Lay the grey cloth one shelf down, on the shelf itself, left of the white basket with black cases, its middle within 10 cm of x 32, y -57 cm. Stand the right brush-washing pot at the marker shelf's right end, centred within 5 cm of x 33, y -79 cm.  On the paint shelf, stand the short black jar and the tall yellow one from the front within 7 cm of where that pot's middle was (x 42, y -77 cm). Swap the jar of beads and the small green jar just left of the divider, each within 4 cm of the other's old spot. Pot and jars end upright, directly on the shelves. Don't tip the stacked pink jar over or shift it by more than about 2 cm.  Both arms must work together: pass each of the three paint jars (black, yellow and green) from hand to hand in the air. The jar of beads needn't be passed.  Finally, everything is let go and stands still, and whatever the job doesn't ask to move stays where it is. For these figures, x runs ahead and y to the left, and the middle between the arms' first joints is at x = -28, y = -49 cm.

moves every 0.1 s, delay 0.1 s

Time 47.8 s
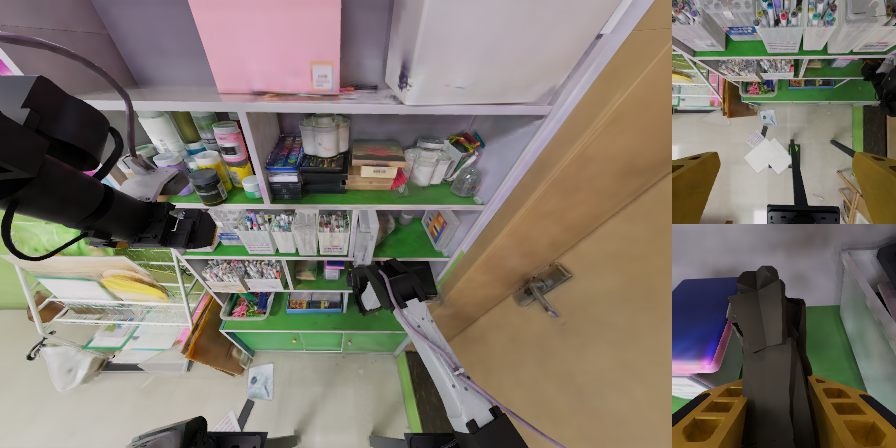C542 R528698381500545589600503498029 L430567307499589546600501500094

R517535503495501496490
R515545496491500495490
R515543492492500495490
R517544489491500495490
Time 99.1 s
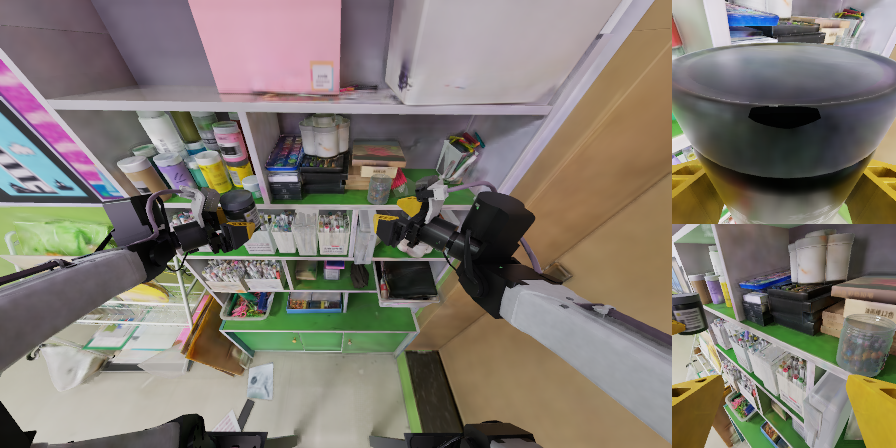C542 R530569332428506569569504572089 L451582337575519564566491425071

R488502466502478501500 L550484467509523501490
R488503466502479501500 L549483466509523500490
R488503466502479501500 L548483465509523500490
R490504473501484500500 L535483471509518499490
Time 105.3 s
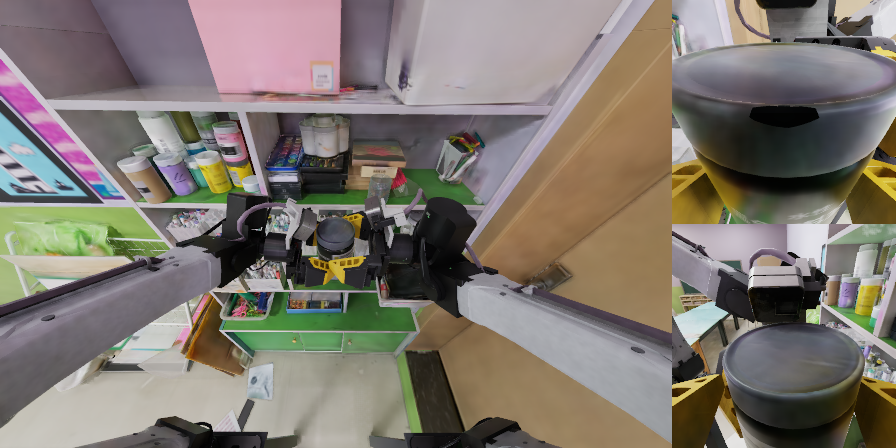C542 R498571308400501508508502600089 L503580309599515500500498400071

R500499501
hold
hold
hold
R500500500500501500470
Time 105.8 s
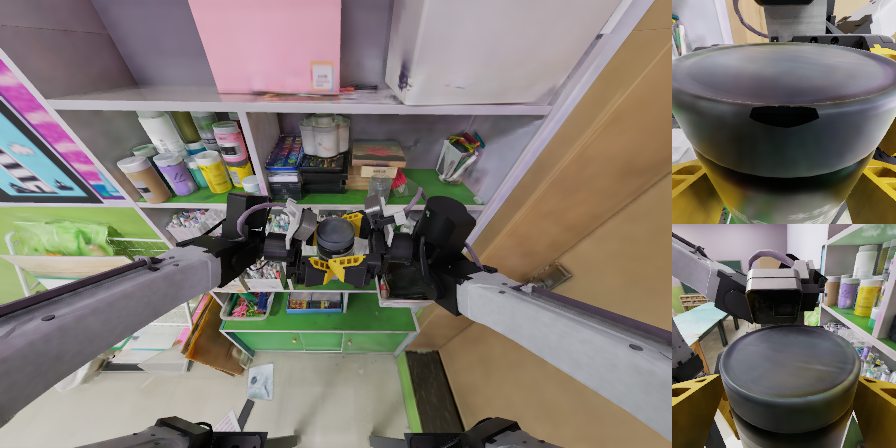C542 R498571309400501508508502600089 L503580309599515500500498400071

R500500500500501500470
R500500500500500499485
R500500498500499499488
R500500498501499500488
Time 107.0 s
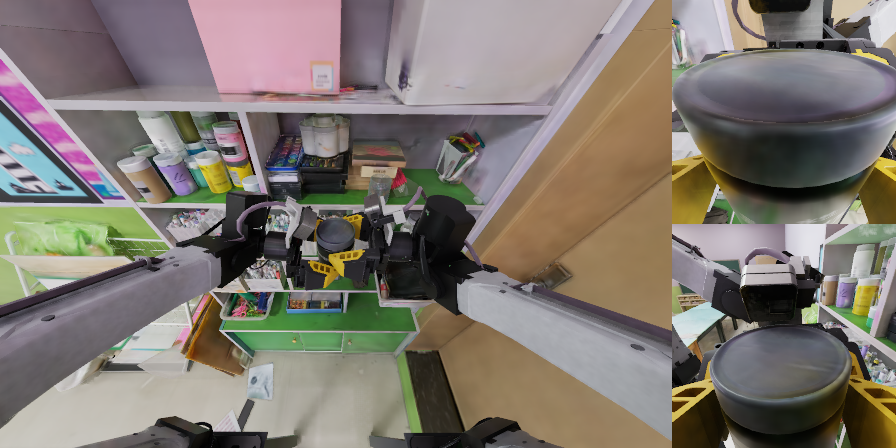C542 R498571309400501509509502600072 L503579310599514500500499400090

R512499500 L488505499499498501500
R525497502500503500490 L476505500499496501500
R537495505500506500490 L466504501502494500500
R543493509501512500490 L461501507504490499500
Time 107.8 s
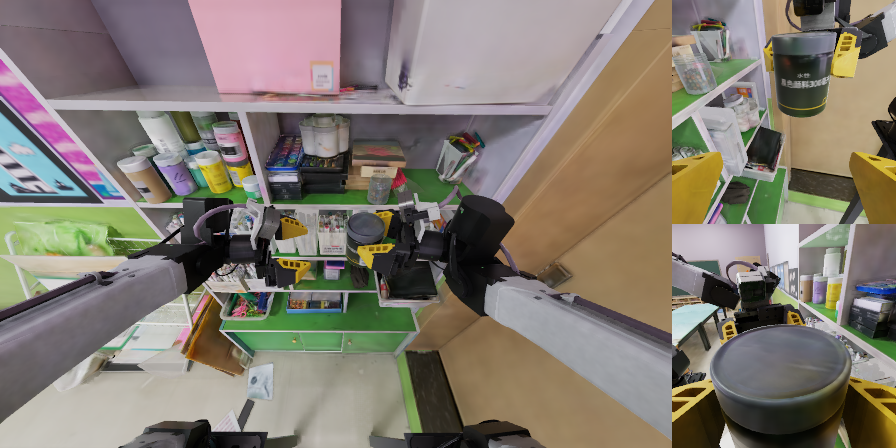C542 R516570314403502525525503597072 L484578315597512522522504403090

R529494515501519500490 L474503514495485498500
R531494518501521500490 L472505517493483498500
R535494520501524500490 L468505521493480498500
R531495517501521501490 L472506519494482498500
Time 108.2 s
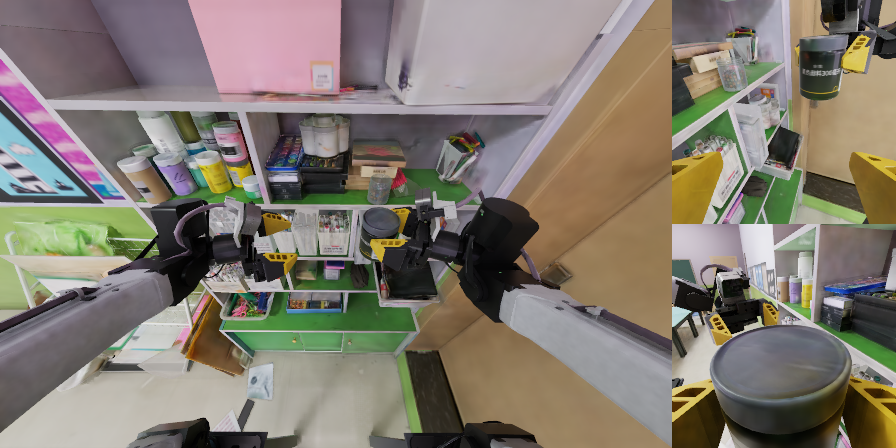C542 R523570318408502540540502592072 L476577319593510536535504407090

R533493518501522501490 L471506521494481498500
R536493520501524501490 L466506523494479498500
R533492517501522501490 L469505521495481498500
R534492517501523501490 L467506522496480498500
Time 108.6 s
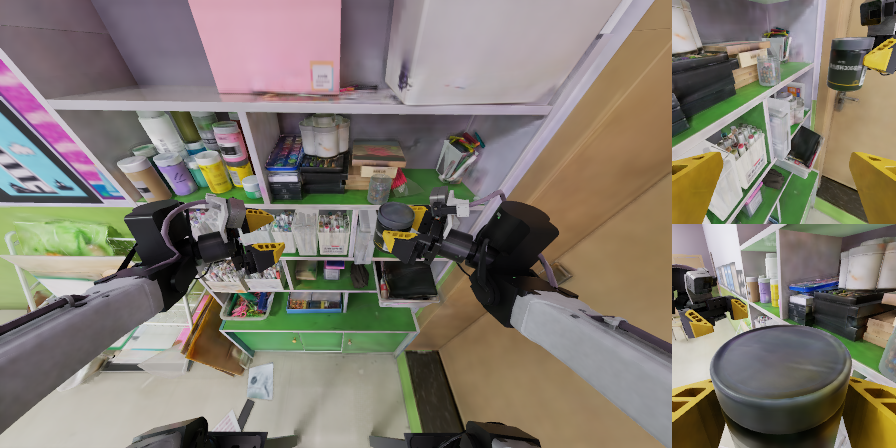C542 R532570324418502557557501582072 L467577325585509551551502414090

R536492518500524501490 L464505524496478498500
R534493517500522501490 L465506522496480498500
R536492517501523501490 L462507523496479498490
R538490517501524501490 L459508525496478498490
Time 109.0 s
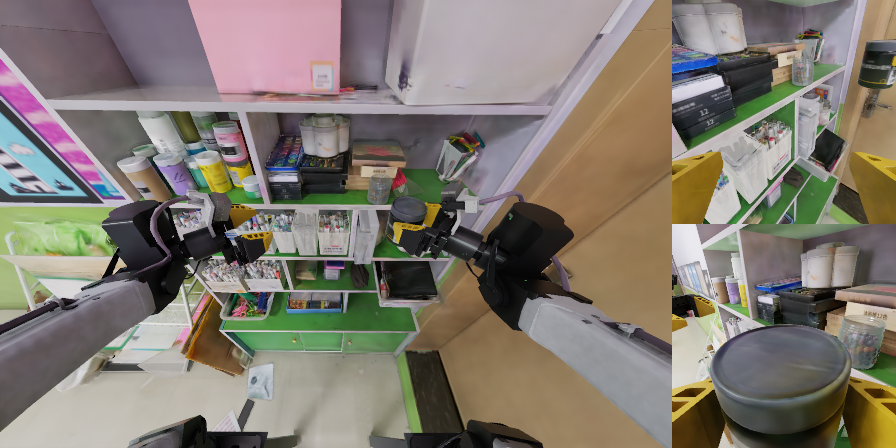C542 R539570329429503570570501571072 L458575330576507565565502424088

R537490516501523501490 L460510525496479498493
R538488517502523501490 L458511526496479497500
R538486518503524501490 L454509527497478498500
R538486518503523501490 L454508526497479498500
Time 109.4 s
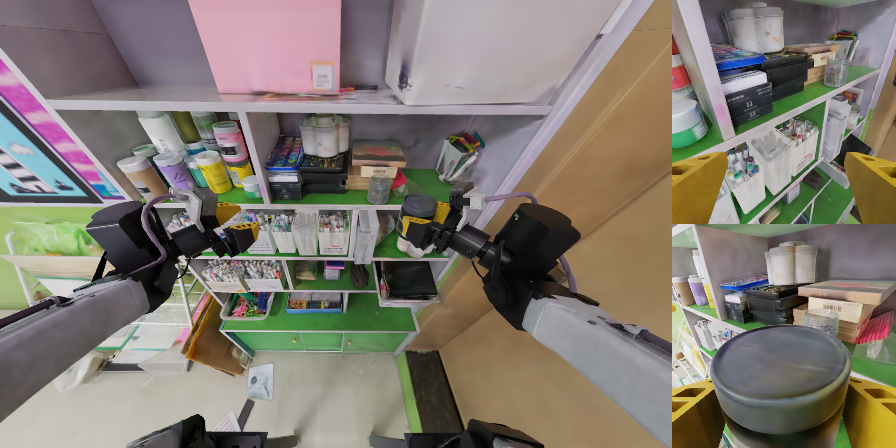C542 R549571334445505583583502555072 L445576336561507579579500439083

R540485520503524501490 L453505527498478498500
R542484523503525501490 L451500528499478499500
R541484524503524501490 L452497528500479499500
R542480526504525501490 L450496528501478500500
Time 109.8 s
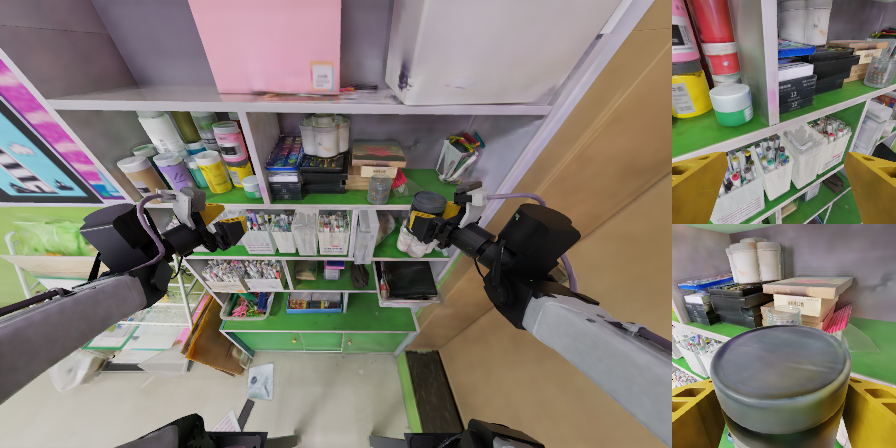C542 R556573339459507591591502541072 L435577342548507587588498452083

R544476527506525501490 L449498528501477499500
R542474526506525501490 L450498526501478499500
R542475527506525501490 L449499527500477499500
R541475527506525501490 L448498527500477499500
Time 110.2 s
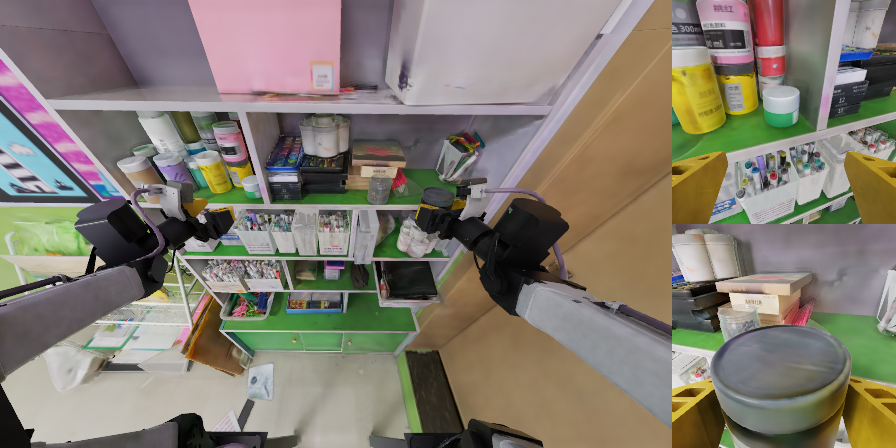C542 R565573347478509597598501522072 L423577349532506595595498468083

R540474527507524501490 L449497526501477500500
R530474518507517501490 L461499519501483500500
R522473513507514501490 L468500520500485500500
R517472510508511501490 L473501522500486500500
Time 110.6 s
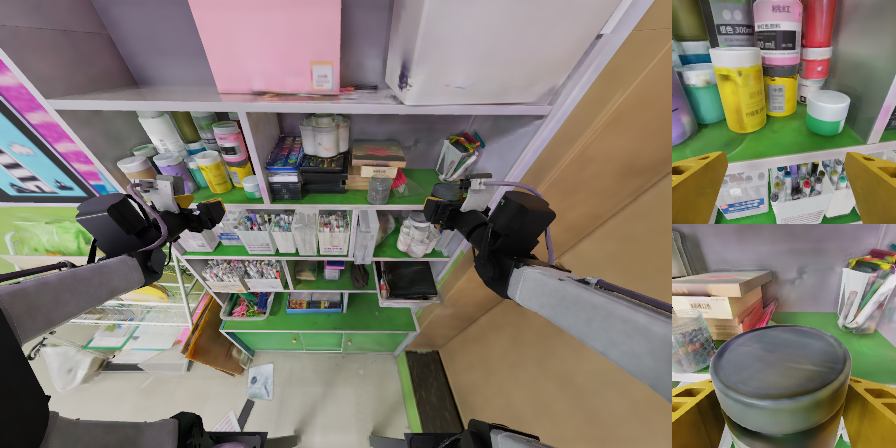C542 R574574353494510599600500506072 L413576354517506598598498483083

R516471510508510501490 L475501523500486500500
R515473509508509501490 L478503521500487500500
R513473508508508501490 L483502519500489500500
R510472507508506501490 L486501515501492500500
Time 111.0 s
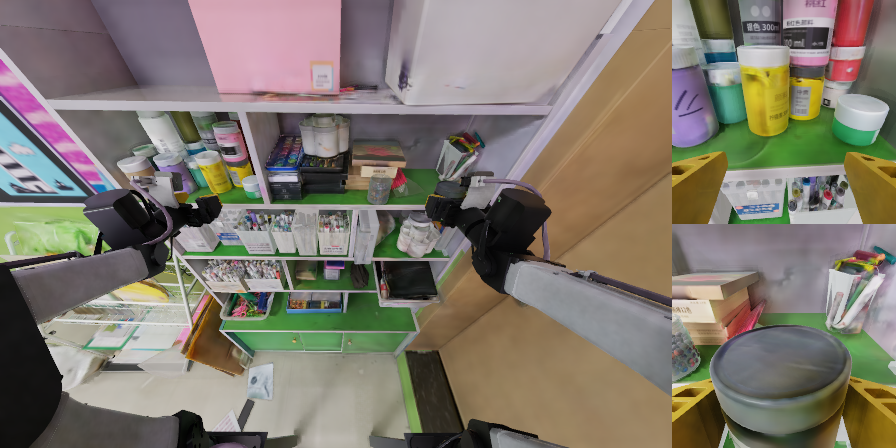C542 R576574355501510600600499499072 L408577359507506600600498493083

R508472505507505501490 L489500514501493500500
R507471504508504501490 L491501515500494500500
R506472503508504501490 L492502516500494500500
R506473503507504501490 L492503516500494500500
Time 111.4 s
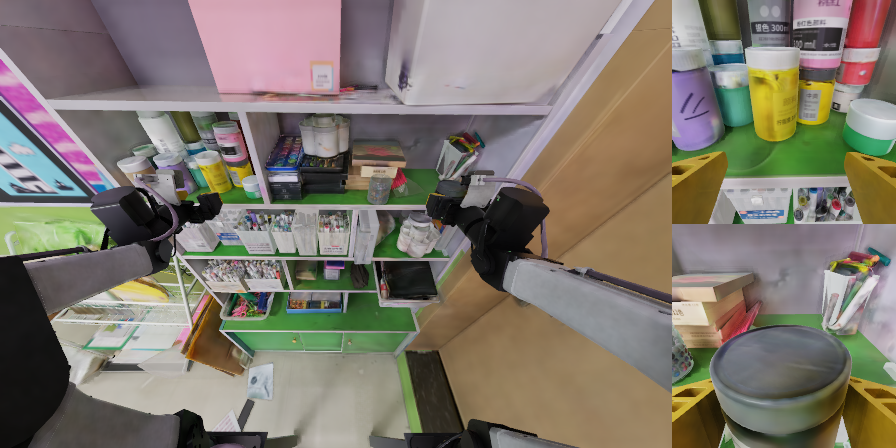C542 R577574355502509600600499498072 L407576362504505600600499496083

R506473503507504501490 L492504516500494500500
R505476502506503501490 L492503513500495500500
R503486500504502501490 L493501510500495500500
R502494499 L493500508500496501500
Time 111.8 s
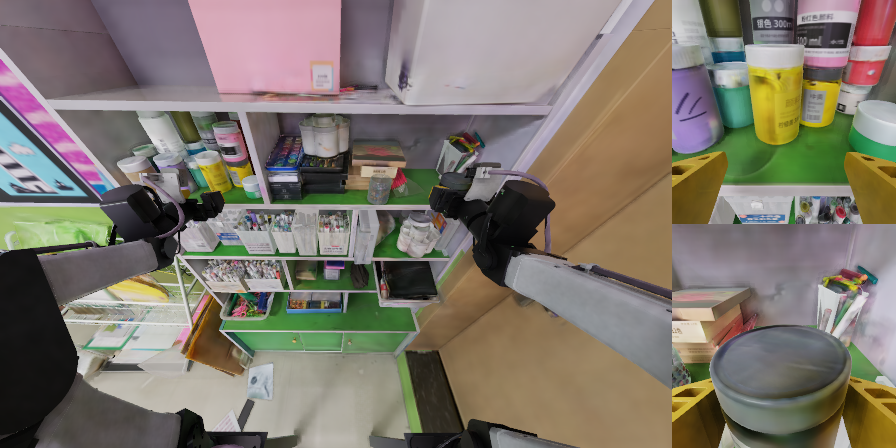C542 R578568356505504600600500495072 L406577364502506600600498498083

R501497499 L494500508500496501500
R500497499 L494501508500497501500
R500498499 L494502507500497500500
R500498499 L495503506
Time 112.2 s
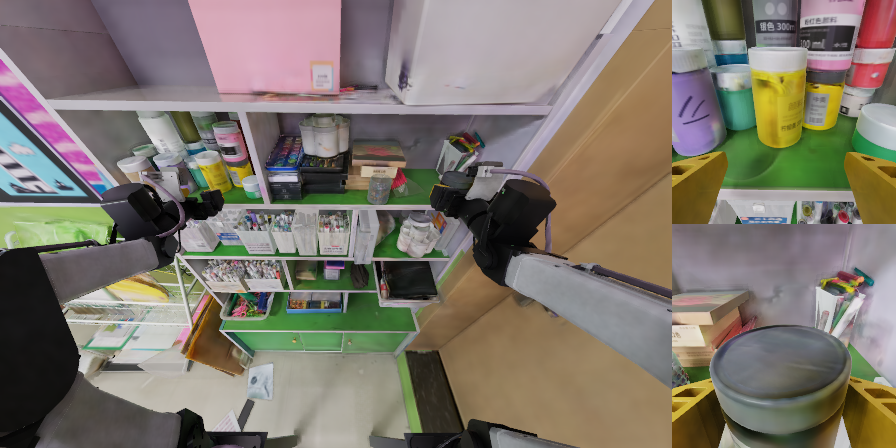C542 R578568356505504600600500495072 L406577365501505600600499500083

R500498499 L497502503
R500498499 L499500502
R500498499
R500498499
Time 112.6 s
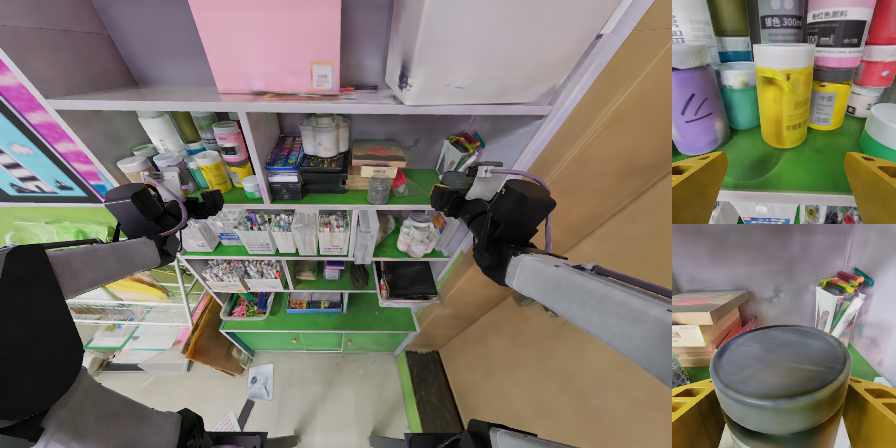C542 R578568356505504600600500495072 L405578365499506600600498501083

R500498499
R500498499
R500498499
R500498499
R500498499
hold
R500498499
R499498499
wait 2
R500499504 L499500505500503500500
R500500509 L498501509500505500500
R501500520 L496502519500509500500
R501504530 L496504525499514500500
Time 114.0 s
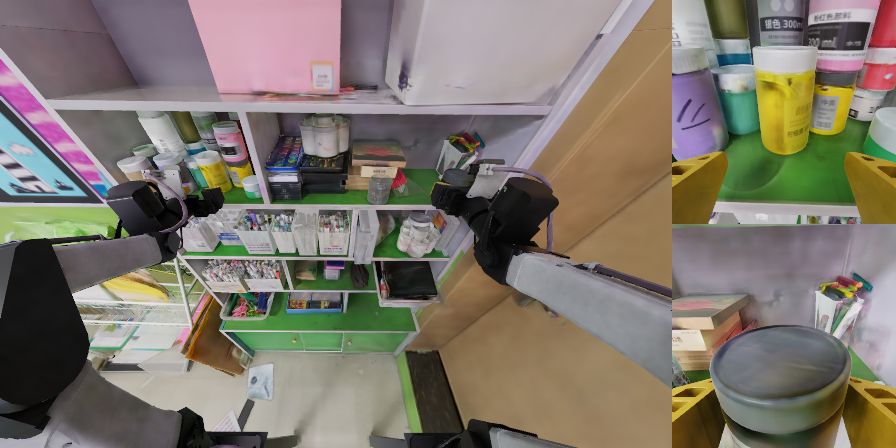C542 R579564357505501600600500495072 L405577369502505600600499498083

R501514542 L498504527499513500500
R500522547495500501490 L499506524498510500500
R500523540495500501490 L502505517499507500500
R500520540496501501490 L503503516499505500500
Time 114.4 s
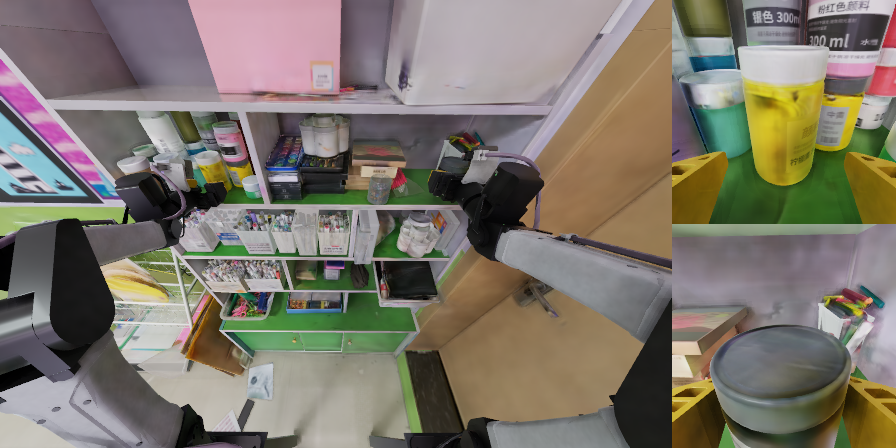C542 R579564370504500600600500496072 L403578379511504599599498489083

R501517542496501501490 L504504516499503500500
R501518542496501501490 L504504516
R501522543495501501490 L505506515
R501525546494501501490 L502507514
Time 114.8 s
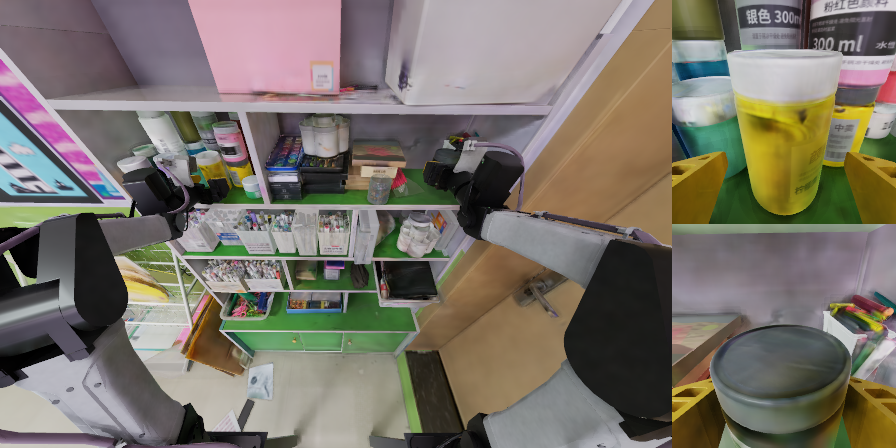C542 R580562383504499600600500496072 L404578385514504599599499486083

R500526543495501501490 L499506512
R500526543495501501490 L499506511
R500525546495501501490 L499505511
R500524543495501501490 L499505510
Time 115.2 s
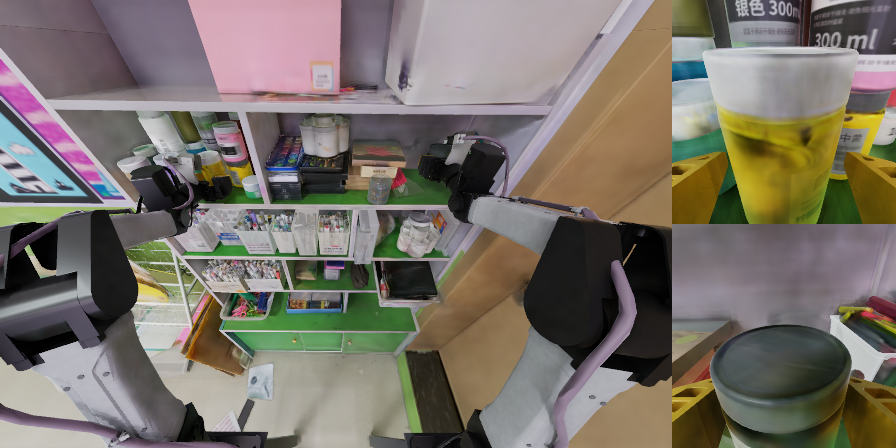C542 R581562394504499600600500496072 L405578388515504599599499485083

R500525543495501501490 L499506507
R500526544495501501490 L498506503
R500526535496501501490 L498506501
R499530531495501500490 L498505501
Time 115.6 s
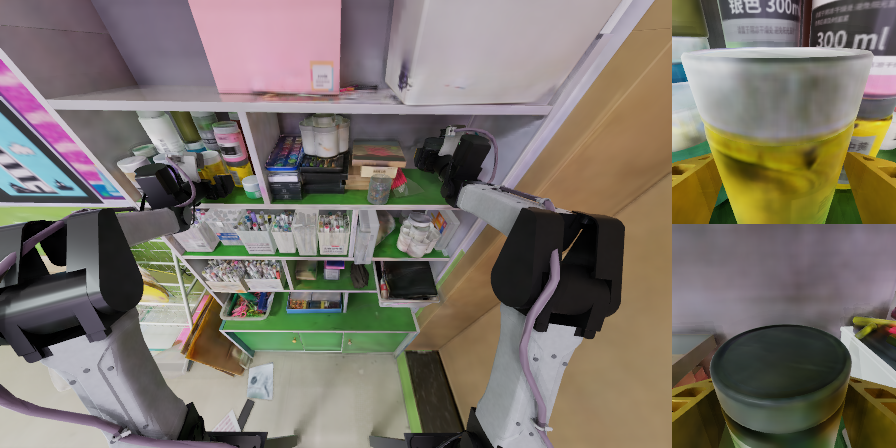C542 R582562406504499600600500496072 L405578390515504599599499485083

R499533529494501501490 L498506501
R499531524495501501490 L498505501
R498535521495501501490 L498505501
R498536520495501501490 L499503500
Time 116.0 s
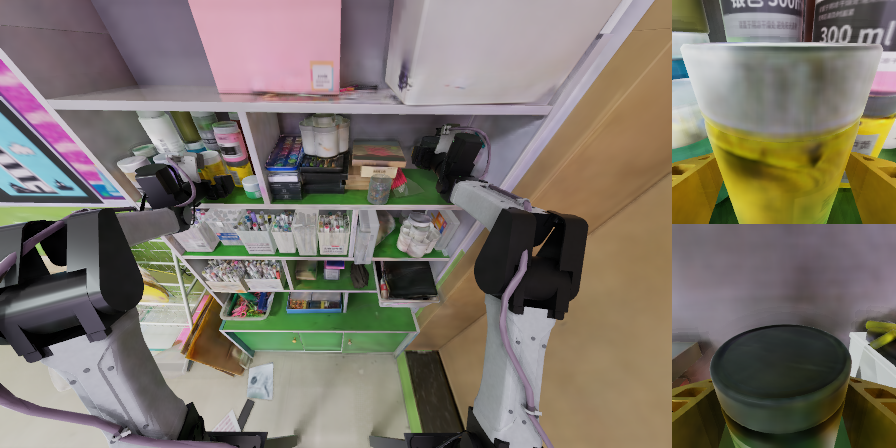C542 R582564412505499600600500495072 L405579390515505599599498485083

R498536520495501501490 L499502500
R498536517494500501490 L499502500
R498536515494500501490 L499502500
R498535514494500501490
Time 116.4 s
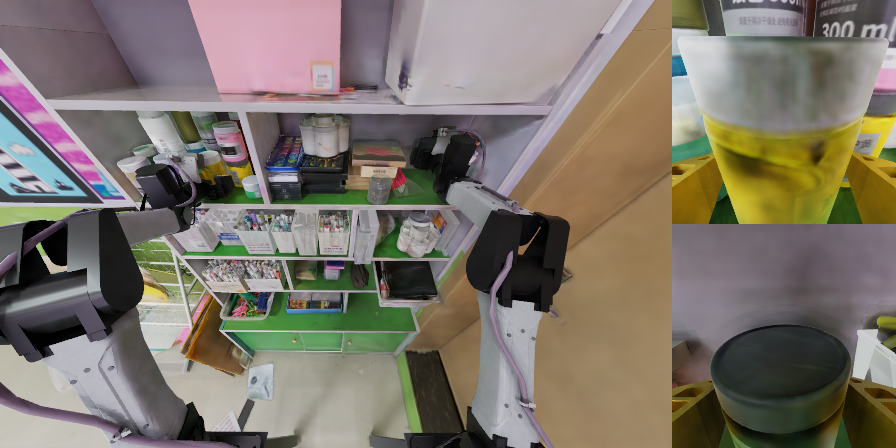C542 R582566416505499600600500495072 L405579390515505599599498485083

R497534514495500501490
R497534513495500501490
R497536511495500501490
R497537509495500501490
